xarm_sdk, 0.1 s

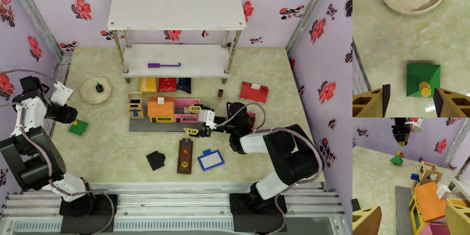R 268 -54 163, 21 97 -9, 92 -17 36, 60. L 326 415 119, 41 -8 -91, -35 -93 -8, 45. Camera -166 -4 952, 49 -1 -87, -1 -100 0
right.set_servo_cartesian([267.9, -53.6, 162.8, 104.4, -68.1, 154.2])
right.set_gripper_position(552)
left.set_servo_cartesian([326.1, 414.5, 119.2, -175.1, -24.4, -22.7])
left.set_gripper_position(408)

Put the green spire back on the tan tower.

right.set_servo_cartesian([267.7, -53.6, 162.8, 104.4, -68.1, 154.3])
right.set_gripper_position(547)
left.set_servo_cartesian([310.9, 403.3, 109.5, -179.7, -21.8, -21.4])
left.set_gripper_position(411)
